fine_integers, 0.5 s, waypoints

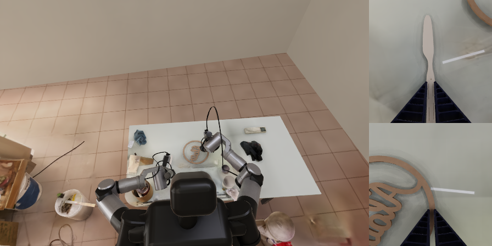R 527 -186 20, 38 4 -92, 12 -99 0, 9. L 386 100 19, 49 -13 -86, -26 -97 0, 13. Camera -114 6 1310, 56 -3 -83, -7 -100 -2
52673,-18626,1989,-30565,-1847,-6090,867,38552,10011,1906,29457,-3838,7930,1323

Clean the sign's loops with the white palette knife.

52595,-18661,1298,-30608,-1854,-6099,0,38502,9990,1260,29468,-3851,7876,0
